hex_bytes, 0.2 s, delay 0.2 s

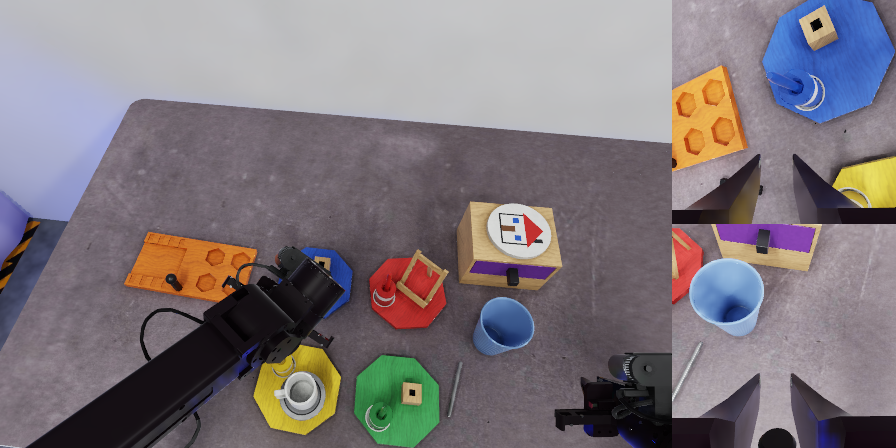R 326 581 103, 0 82 57, 100 -1 2, 20. L -96 647 240, -13 85 51, 82 38 -43, 20. Camera 782, -1 86 51, 100 1 0

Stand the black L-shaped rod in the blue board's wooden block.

800800800800800800C3F65D6EB9756E05778A8C24
